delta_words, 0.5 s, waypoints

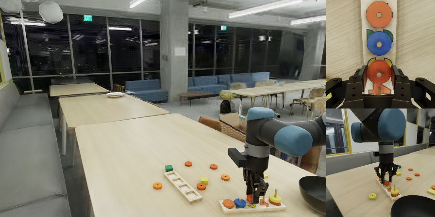R 301 461 644, 0 100 0, -7 0 100, 33. Camera 509, 0 23 97, 100 1 0

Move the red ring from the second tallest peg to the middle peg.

R left 1 down 11 away 2 tipaway 0 close 33
